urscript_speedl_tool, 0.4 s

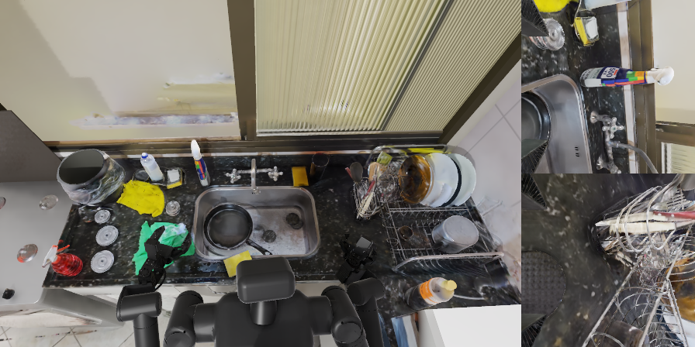R 449 1216 433, 49 56 67, 81 0 -59, 108. L -339 1092 451, 24 30 92, 97 -1 -25, 108. Camera 1408, 0 84 55, 100 0 0

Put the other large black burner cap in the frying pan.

speedl(in_tool([-0.013, 0.029, 0.022, -0.09, -0.01, 0.06]), a=5) # right
rq_move(0) # right
speedl(in_tool([0.000, 0.000, 0.000, 0.00, 0.00, 0.00]), a=5) # left
rq_move(0) # left
